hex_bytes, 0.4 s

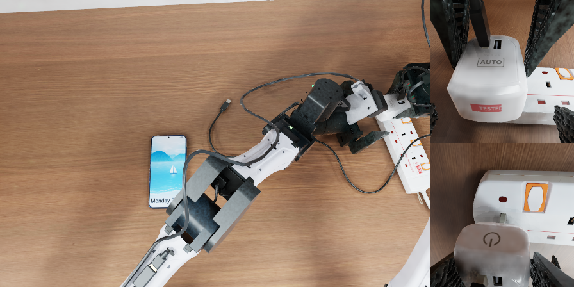R 382 837 407, -30 95 5, 20 12 -97, 49. L 339 861 393, 92 30 24, 26 -1 -97, 89. Camera 906, 0 93 36, 100 0 0

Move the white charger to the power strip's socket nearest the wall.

84A83C8F07D47FB8049CC800800800800800800000
